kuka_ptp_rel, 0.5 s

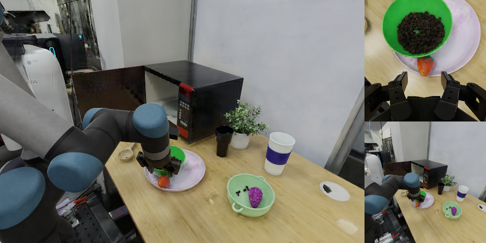R joints -228 -106 146 -129 -67 -83, 357 -46 109, 27 29 -92, 59 -81 -9, 55. Camera 60 -475 589, 59 65 -49, 74 -67 1

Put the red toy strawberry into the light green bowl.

PTP_REL {A1 0.26, A2 0.09, A3 -0.10, A4 -0.15, A5 -0.15, A6 0.42}
GRIP(58.4)
